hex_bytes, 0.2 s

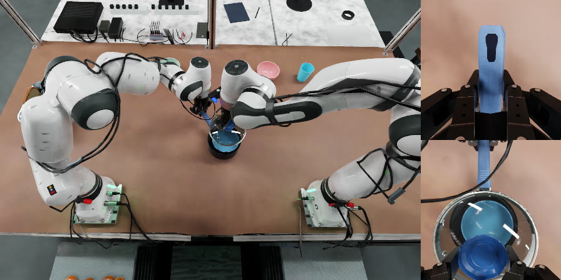R 85 839 478, 1 100 0, 78 -1 63, 63. L -37 967 627, 0 100 -1, 79 0 61, 28. Camera 1054, 1 90 43, 100 -1 0

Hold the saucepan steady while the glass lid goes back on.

8017F68C38067F97FFC0D800800800800800800FFD
